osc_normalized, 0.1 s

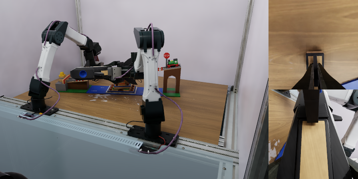R 234 43 160, -16 98 -9, 19 12 97, 63. L 450 270 35, 25 -2 -97, -5 -100 0, 5. Camera -722 -550 503, 85 38 -37, 41 -91 0

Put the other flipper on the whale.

[0.010, 0.002, 0.013, -0.004, 0.126, -0.059, -0.14, 0.000, 0.000, 0.000, 0.000, 0.000, 0.000, 1.00]
